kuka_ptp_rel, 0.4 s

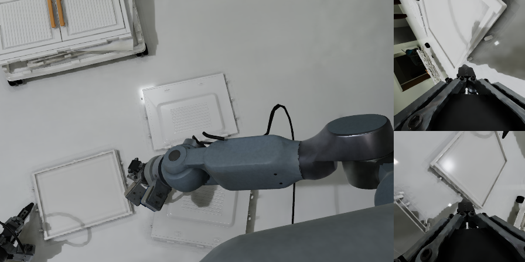R joints -25 82 -67 68 -29 -16 -26, 332 195 24, 20 49 -85, 60 62 50, 0. L joints 48 -31 67 -48 38 0 -52, 307 455 21, 70 -41 -59, -34 53 -77, 0. Camera 107 59 1182, 26 -5 -96, -20 -98 0

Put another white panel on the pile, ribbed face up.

R: PTP_REL {A1 -0.38, A2 2.03, A3 -0.03, A4 -2.19, A5 -0.04, A6 0.07, A7 0.20}
L: PTP_REL {A1 0.02, A2 -0.57, A3 -0.07, A4 -1.15, A5 -0.02, A6 1.32, A7 1.15}
